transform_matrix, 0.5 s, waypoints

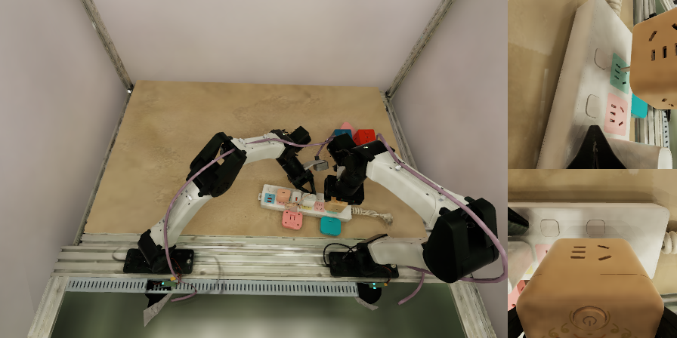R 175 -228 93, -2 0 -100, -15 -99 0, 58. L 223 -170 42, -54 -63 -55, -68 -6 73, 0. Camera -157 41 838, 51 -1 -86, 1 -100 2
right matrix: 0.989 -0.150 -0.021 0.175 -0.149 -0.989 0.004 -0.228 -0.021 -0.001 -1.000 0.093; gripper: 0.058
left matrix: 0.502 -0.675 -0.540 0.223 -0.770 -0.064 -0.635 -0.170 0.394 0.735 -0.552 0.042; gripper: 0.000

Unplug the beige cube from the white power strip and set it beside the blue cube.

right matrix: 0.989 -0.149 -0.022 0.173 -0.149 -0.989 0.005 -0.229 -0.023 -0.001 -1.000 0.106; gripper: 0.018
left matrix: 0.512 -0.682 -0.522 0.224 -0.791 -0.138 -0.596 -0.166 0.334 0.718 -0.611 0.029
